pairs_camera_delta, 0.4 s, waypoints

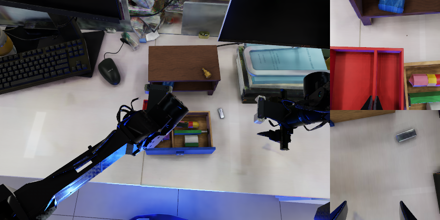R 289 43 708, -45 25 86, 17 -92 36, 56. L -21 25 700, 4 -12 99, 100 8 -3, 3. Camera 769, 0 -37 -93

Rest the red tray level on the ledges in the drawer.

R: position x=+58 y=+12 z=+3 rotation rx=+0.1 ry=-2.2 rz=+2.0 grip=+1 | L: position x=+104 y=+20 z=-3 rotation rx=+2.0 ry=-1.2 rz=-5.0 grip=-3
